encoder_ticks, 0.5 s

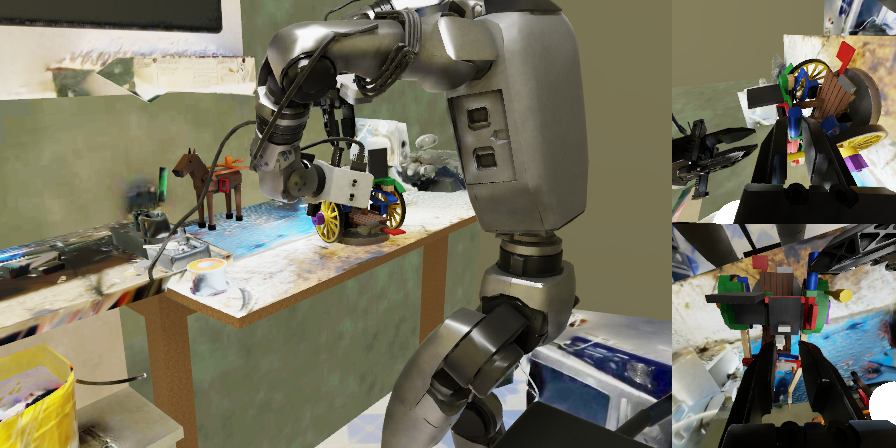R joints -125 -16 112 31 42 -23 74, 255 46 163, -16 -1 -99, 25 97 -5, 20. L joints -74 83 -112 -2 55 -28 59, 194 95 109, 11 -97 -23, 3 24 -97, 12. Camera -363 749 302, 64 -71 -29, -74 -67 0
629,1864,3321,2401,2529,1786,2886,20,1211,2994,775,2029,2671,1732,2719,12

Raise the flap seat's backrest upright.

639,1845,3326,2377,2517,1778,2848,21,1213,2994,775,2029,2673,1735,2721,6
